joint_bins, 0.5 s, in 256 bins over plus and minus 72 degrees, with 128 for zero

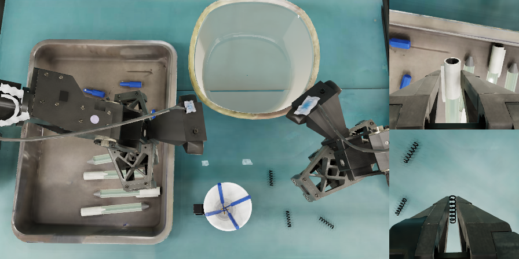R joints 11 -15 48 -9 53 68, -25 -218 93, 9 11 -99, 63 -78 -3, 5. L joints -2 8 21 4 54 -12, -1 80 94, 5 -13 -99, -99 -14 -3, 17. Camera -157 -4 812, 26 0 -97, 1 -100 0

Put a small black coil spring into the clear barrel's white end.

147 132 118 93 133 156 0 115 113 143 153 112 82 0
